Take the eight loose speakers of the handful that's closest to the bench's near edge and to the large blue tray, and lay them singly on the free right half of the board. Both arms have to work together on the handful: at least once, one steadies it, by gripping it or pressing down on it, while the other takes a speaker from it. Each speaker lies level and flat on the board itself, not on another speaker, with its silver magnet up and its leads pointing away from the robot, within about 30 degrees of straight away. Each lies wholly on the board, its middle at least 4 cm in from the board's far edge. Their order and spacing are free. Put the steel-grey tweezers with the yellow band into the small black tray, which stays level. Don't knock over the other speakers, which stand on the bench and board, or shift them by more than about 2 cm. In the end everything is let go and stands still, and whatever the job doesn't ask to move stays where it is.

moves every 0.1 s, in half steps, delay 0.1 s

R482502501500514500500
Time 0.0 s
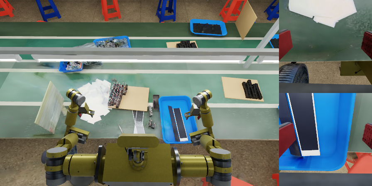C557 R602811390499600498600501504084e613780346 L392808394501600502600499496085e379779349

R459506500500528500500
R431508498500544500495
R414510497499556501495
R404510498499560501493e418508499
R401510498499564501500e421506496
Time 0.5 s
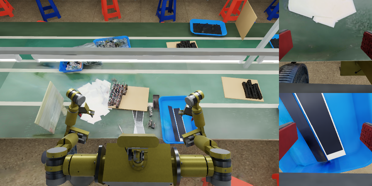C557 R585812391499600499591500458078e597782346 L392808394501600502600499496085e379779349

R401510498500564500500
R400510497500564500500
R400510497499564501494
R400510497499564501494e435494489
R400510497499564501493e445492490
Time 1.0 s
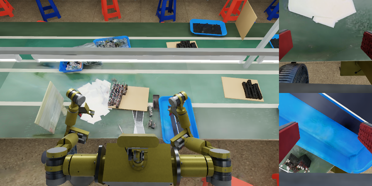C557 R563814391499600500553501415073e578782344 L392808394502600502600499496085e379779349

R404512498499562499500
R401510495499562499500
R404510496500562500500
R412514496500554500494
R417518495499546499494e502478523
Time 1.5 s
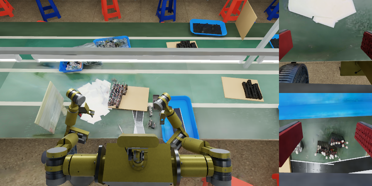C557 R536817391500600501489501401068e570778346 L392808394501600502600499496085e379779349

R435516494497532500495e503480521
R455514495500520500500
R475508496500510500500
R490504495e504496504
R497502497
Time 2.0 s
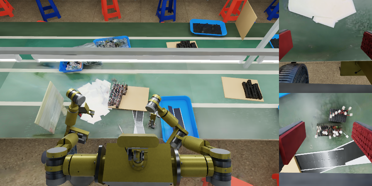C557 R525819391500600501472501404062e569775348 L392808394501600502600499496085e379779349

hold
R497502497
R497502497
hold
R502514487500506500500
R507526480500512500500
R507544478500512500492e534526490
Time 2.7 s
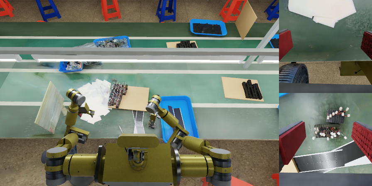C557 R525821390500600501469501405062e570776348 L392808394501600502600499496085e379779349

R507554478500512500492e546526494
R511554485499506499491
R505550493
R503536497
R503524497e527500508
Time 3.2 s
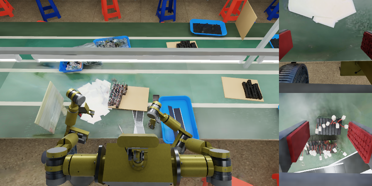C557 R526833386500600501463501407052e577782345 L392808394501600502600499496085e379779349

R500510500e522496512
R504502502
hold
hold
R500500500500500500491
R500500500500500500491
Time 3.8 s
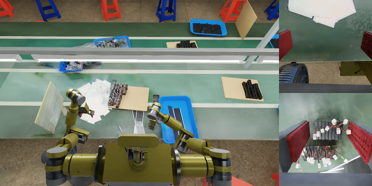C557 R527836386500600500463500407051e580782346 L392808394501600502600499496085e379779349

R500500500500500500494
hold
hold
hold
R500500500500500500496
hold
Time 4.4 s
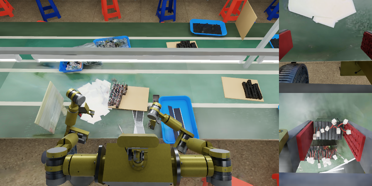C557 R527836386500600500463500407041e580782346 L392808394501600502600499496085e379779349

hold
hold
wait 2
R500500500500500500494
R500500500500500500494
hold
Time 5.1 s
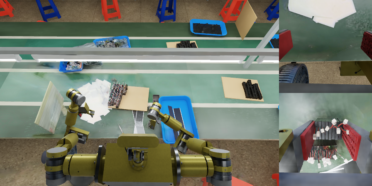C557 R527836386500600500463500407035e580782346 L392808394501600502600499496085e379779349

hold
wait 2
R500490500 L522500507506510495500
R500480500 L548498514513520488500
R499458501498504504500 L574498519519532480492
R497440503497506506500e503474527 L594498526524540473493
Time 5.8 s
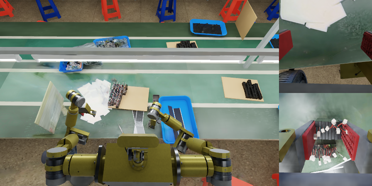C557 R527831386500600500462500408033e580780348 L402807397511599510598491481084e383782346

R488438511492514515500e511466533 L604498527527542470489
R485440522488522522500 L608500526528544472495
R476458536479534530500 L612498528530544470494
R464474546474542540500e529482520 L619496527527544467500
R462482551473544541500e543490515 L612498525526544469492e487522468
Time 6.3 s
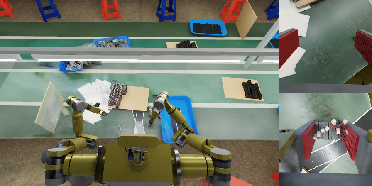C557 R521819391478597489446479419033e581775352 L428806404542588523578478442071e396789340

R471486554471546540500 L608500526527546470500e470520470
R466486552471546543500 L604502525528546472493
R464486552471546543500 L606498525527544470500
R462486551471546543500e532518487 L606498525527544470493
R462486551471546543500e535524482 L608498526527546470500
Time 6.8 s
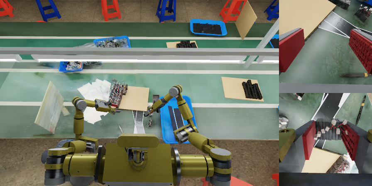C557 R511815405437576484436437456033e587776352 L458805411573565518539482410060e395791336

R471492551471544540500 L605500526525544471493e490478534
R467490549471544543500 L602498526524540473500e491468546
R473490538477536534500 L587508518518530481495
R480494529482526525500e512524475 L579512512510520488500
R487496515491512514500e524510491 L569516505505510493500
